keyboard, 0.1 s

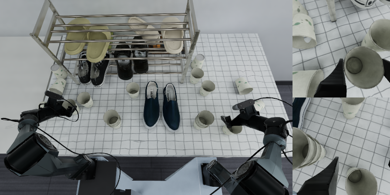R 399 746 238, -18 85 49, 94 1 34, 99. L -423 785 305, 21 80 56, 94 0 -35, 72. Camera 869, -2 91 41, 100 2 0

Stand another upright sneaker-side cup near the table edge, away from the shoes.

R> a4 r1 w12 e1 L> a1 r2 s1 x2
